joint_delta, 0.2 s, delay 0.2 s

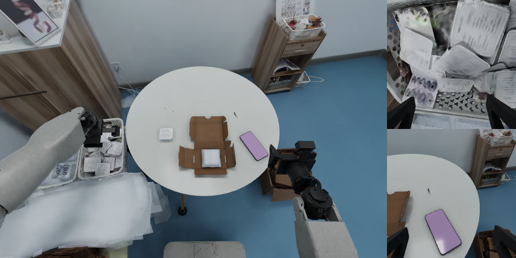R joints 30 -3 -4 125 -4 -26 0, 450 -256 234, 93 -3 -36, -3 -100 0, 89. L joints 25 55 -45 -78 -33 23 61, 580 487 86, 19 20 -96, -98 -7 -21, 75. Torso joints -135. Base. Camera 165 60 834, 52 0 -85, -1 -100 0

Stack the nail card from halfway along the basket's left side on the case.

L486524506512502483475501 B500500500
